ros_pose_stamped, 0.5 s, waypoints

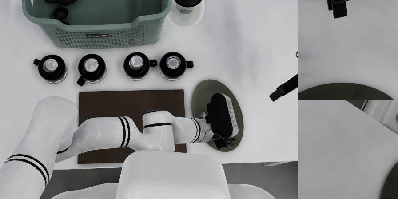R 299 -314 115, -14 25 -96, -47 83 29, 28. L 222 -197 26, 10 -60 -79, -99 -16 0, 38. Camera 71 21 1014, 24 -1 -97, -4 -100 0
right_pose: {position: {x: 0.2986, y: -0.3145, z: 0.1155}, orientation: {x: 0.251, y: -0.957, z: -0.142, w: 0.036}}
right_gripper: {position: 0.0281}
left_pose: {position: {x: 0.2220, y: -0.1970, z: 0.0260}, orientation: {x: 0.722, y: -0.612, z: 0.245, w: 0.211}}
left_gripper: {position: 0.0381}

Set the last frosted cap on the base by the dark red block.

right_pose: {position: {x: 0.2988, y: -0.3147, z: 0.1154}, orientation: {x: 0.251, y: -0.957, z: -0.141, w: 0.036}}
right_gripper: {position: 0.0280}
left_pose: {position: {x: 0.2246, y: -0.2011, z: 0.0215}, orientation: {x: 0.720, y: -0.613, z: 0.249, w: 0.209}}
left_gripper: {position: 0.0234}
